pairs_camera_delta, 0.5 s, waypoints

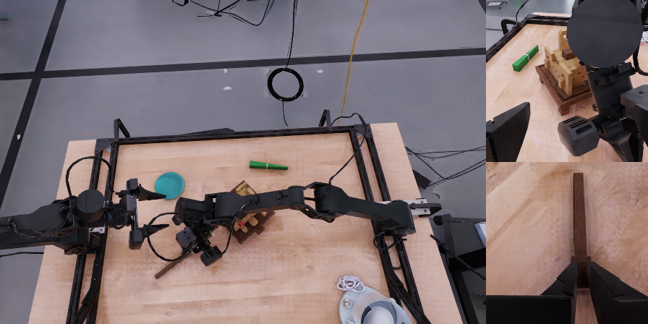R -168 267 949, -51 72 47, -63 -69 36, 6. L -217 133 853, 91 -1 42, 22 87 -45, 78. Camera 996, -1 -44 -90

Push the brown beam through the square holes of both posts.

R: position x=-2 y=-12 z=-27 rotation rx=+0.2 ry=-1.5 rz=+0.7 grip=-1 | L: position x=+0 y=+0 z=+0 grip=-1
